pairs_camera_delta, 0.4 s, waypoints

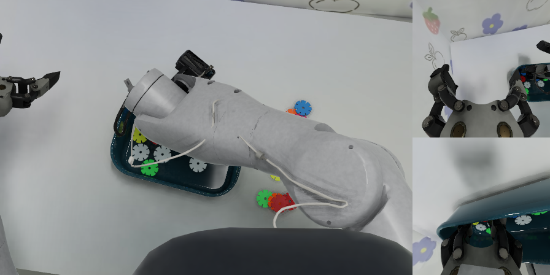R -76 -35 1026, -5 4 100, 79 62 1, 30. L -304 -126 842, 25 -65 71, 95 31 -4, 121. Camera 1020, 0 -19 -98

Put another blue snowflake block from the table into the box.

R: position x=+0 y=+0 z=+1 rotation rx=+0.1 ry=+0.1 rz=+0.0 grip=+13
